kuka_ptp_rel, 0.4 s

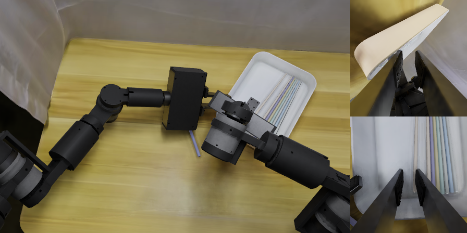R joints 150 -108 22 62 24 -105 -82, 473 -149 35, 36 -22 -90, -54 -84 -1, 18. L joints 25 99 143 19 -120 -53 139, 512 -90 63, 19 -93 -32, 70 -10 71, 18. Camera 91 14 857, 42 3 -91, 7 -100 0

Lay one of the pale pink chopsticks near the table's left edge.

R: PTP_REL {A1 0.78, A2 2.36, A3 -1.47, A4 3.97, A5 2.63, A6 -1.48, A7 1.74}
R: GRIP(18.4)
L: GRIP(17.7)
